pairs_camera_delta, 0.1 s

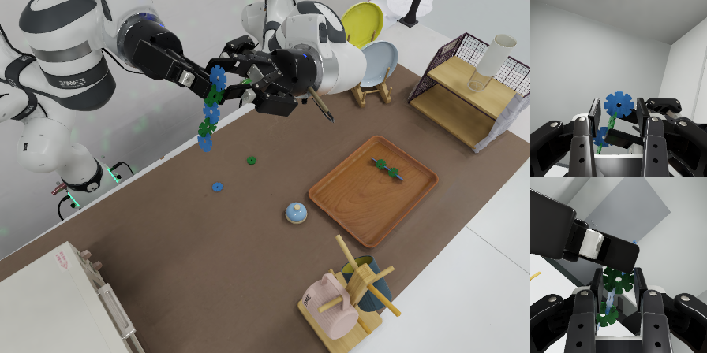R -73 -114 462, 69 56 -45, -53 -3 -85, 32. L -55 -128 452, -67 26 -70, -55 -81 22, 43. Camera 957, -1 -55 -83

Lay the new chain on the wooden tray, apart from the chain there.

R: rotation rx=+0.0 ry=-0.1 rz=+0.0 grip=-32 | L: position x=+0 y=-1 z=-2 rotation rx=-0.2 ry=-0.1 rz=+0.1 grip=-1
